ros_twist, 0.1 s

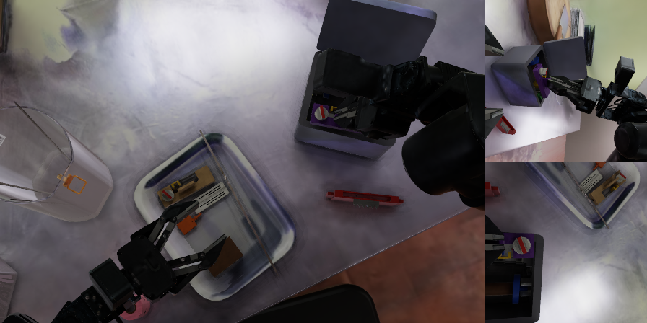R 392 -184 163, 18 32 -93, 89 -45 2, 4. L 290 55 192, 40 -90 -18, -91 -41 0, 53. Camera 206 25 1006, 19 -5 -98, -26 -97 0

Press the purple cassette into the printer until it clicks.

right_twist: {linear: {x: 0.007, y: -0.019, z: -0.006}, angular: {x: 0.00, y: 0.00, z: 0.00}}
right_gripper: {position: 0.000}
left_twist: {linear: {x: 0.000, y: 0.000, z: 0.000}, angular: {x: 0.00, y: 0.00, z: 0.00}}
left_gripper: {position: 0.054}
